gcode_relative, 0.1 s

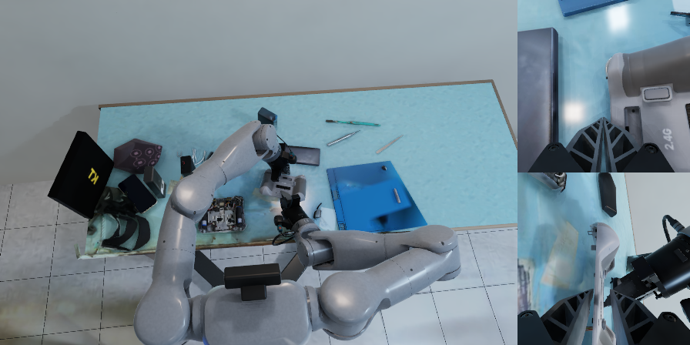R 369 -113 64, 86 29 -42, 47 -14 87, 16. L 468 -144 12, -12 -42 -90, -96 29 0, 0. Camera -14 -10 1219, 38 -3 -93, -8 -100 -1

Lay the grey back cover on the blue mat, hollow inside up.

T1 G91 G1 X0.0 Y0.0 Z0.0 A-0.1 B-0.4 C0.1 S0.0
